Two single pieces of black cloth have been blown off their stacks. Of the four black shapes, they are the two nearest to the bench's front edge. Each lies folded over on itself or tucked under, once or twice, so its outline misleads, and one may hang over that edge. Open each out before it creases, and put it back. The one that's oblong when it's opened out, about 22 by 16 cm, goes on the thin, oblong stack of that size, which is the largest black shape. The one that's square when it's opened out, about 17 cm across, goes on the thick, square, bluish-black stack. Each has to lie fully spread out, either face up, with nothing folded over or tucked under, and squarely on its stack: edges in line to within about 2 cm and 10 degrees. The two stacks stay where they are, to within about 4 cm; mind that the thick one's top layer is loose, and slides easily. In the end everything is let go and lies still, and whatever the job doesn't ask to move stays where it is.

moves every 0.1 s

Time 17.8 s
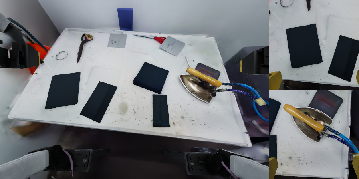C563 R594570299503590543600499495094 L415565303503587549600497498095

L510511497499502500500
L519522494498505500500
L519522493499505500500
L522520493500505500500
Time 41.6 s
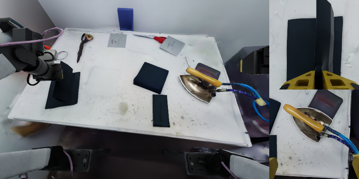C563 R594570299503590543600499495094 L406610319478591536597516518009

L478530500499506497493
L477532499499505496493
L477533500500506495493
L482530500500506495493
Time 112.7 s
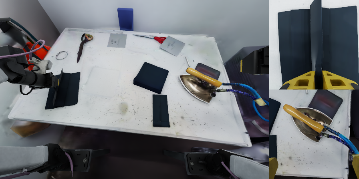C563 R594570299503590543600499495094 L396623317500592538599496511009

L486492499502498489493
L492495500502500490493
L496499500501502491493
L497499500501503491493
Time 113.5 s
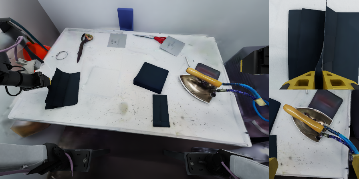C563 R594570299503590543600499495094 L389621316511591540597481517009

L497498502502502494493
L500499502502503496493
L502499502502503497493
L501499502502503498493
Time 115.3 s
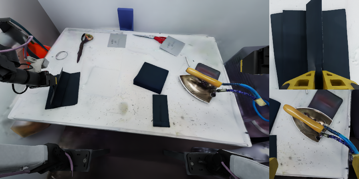C563 R594570299503590543600499495094 L398621317512592539599485506009

L523498498500499516493
L527506498500497512493
L530513499501495508493
L527521499501493505493
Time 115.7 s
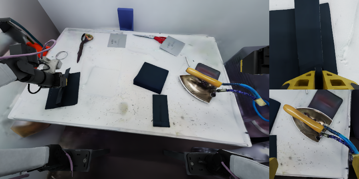C563 R594570299503590543600499495094 L409624317505593536600494502009

L521523501502492504493
L511516503503493504493
L508515505504493504493
L507517506503493503493
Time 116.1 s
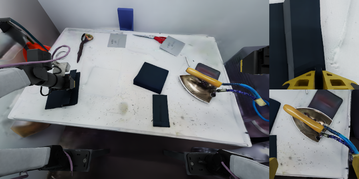C563 R594570299503590543600499495094 L415628317503593537600495504009

L508520505502493503493
L507519505501493502493
L504515505502493503493
L502512505502493503493
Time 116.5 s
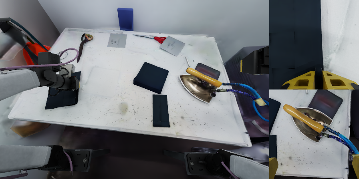C563 R594570299503590543600499495094 L418633319502593538600495508009

L501511503502493503493
L500509501501494502493
L499509502501495502493
L499510503501495503493
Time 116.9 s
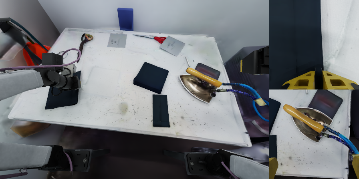C563 R594570299503590543600499495094 L419635321501592538599495510009

L500510504500495503493
L500507502501496503493
L499504502501497503493
L498500502502497503493
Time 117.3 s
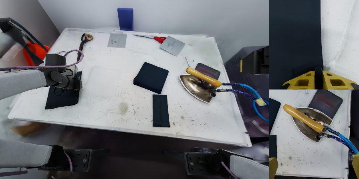C563 R594570299503590543600499495094 L419637321500593537599495512009

L498501502502497503493
L498501501502497503493
L498501501502497502493
L498501500501498502493
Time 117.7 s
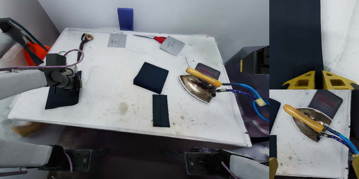C563 R594570299503590543600499495094 L419637322498592539599497513009

L498502498
L499502497
L500502497
hold
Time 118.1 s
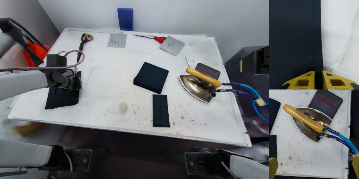C563 R594570299503590543600499495094 L419638322497592539599498514009

hold
hold
hold
L500499500500500500523
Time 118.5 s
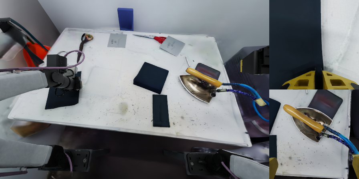C563 R594570299503590543600499495094 L419638322496592538599498514011

L500499500500500500523
L500499500500500500518
hold
hold
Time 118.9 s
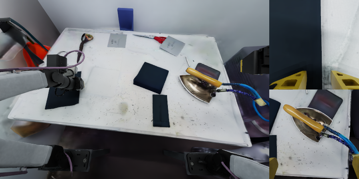C563 R594570299503590543600499495094 L419638322496592538599498514030

hold
L500487500
L500474500
R488508497 L500460497501501500515
R476516494 L498449496503502500515
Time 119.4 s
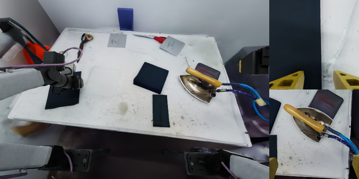C563 R592572299502591542600500497094 L419631321496592539599498514041

R477516494 L498460494502502500508
R477514494 L497467488500503500524
R477515496503504499500 L497470483499505500524
R470521494502504499500 L496465481500506500512
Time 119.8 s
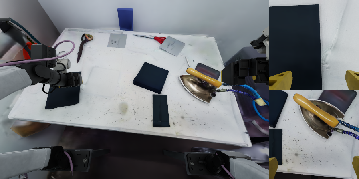C563 R582578296500592540600500500094 L418621318497591541599498512067

R468522494502504500500 L495456483502506500510
R470521495503506500500 L496452485503506500510
R471521496503507500500 L497453485502506500506
R470521496503507500500 L498455484501506499509
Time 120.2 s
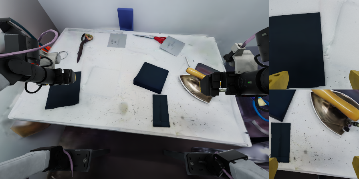C563 R570587292499592538600500502094 L417607314497589545600499509079

R470521497503507500500 L498456483500506499509
R470521497504508500500 L499456482500506499505
R471521497504508500500 L499456482500506499506
R471521496504508500500 L499456482500506499506
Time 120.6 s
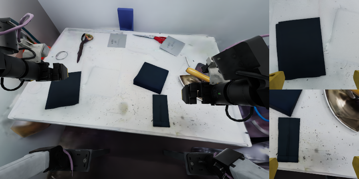C563 R558595289500592538600499502094 L416593310498588547600499506089

R470522497504508500500 L499456482500506499500
R469524498503508500500 L500456482500506499500
R469526498502507499500 L500456482500506499500
R469526498502507499500 L501456482500506499500
